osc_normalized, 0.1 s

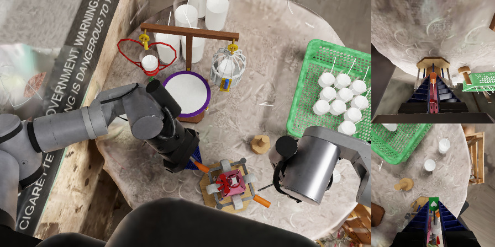R 307 -207 143, 12 -17 -98, -79 -62 1, 25. L 294 16 93, -12 -48 -87, 97 -24 0, 16. Camera 138 7 914, 30 9 -95, 27 -96 0

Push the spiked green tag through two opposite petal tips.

[0.034, 0.049, 0.040, 0.007, -0.013, -0.055, 0.72, 0.000, 0.000, 0.003, 0.000, 0.000, 0.000, 0.94]
